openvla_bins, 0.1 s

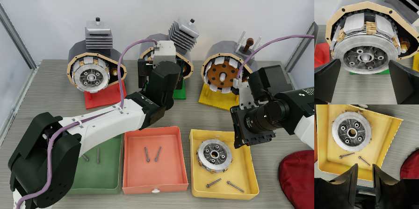R 234 99 611, -8 26 96, 98 -16 12, 23. L 9 -105 737, -2 -66 75, 100 0 2, 84. Camera 709, 0 -60 -80

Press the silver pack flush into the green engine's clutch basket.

128 128 128 128 128 128 62 127 127 129 128 128 128 234
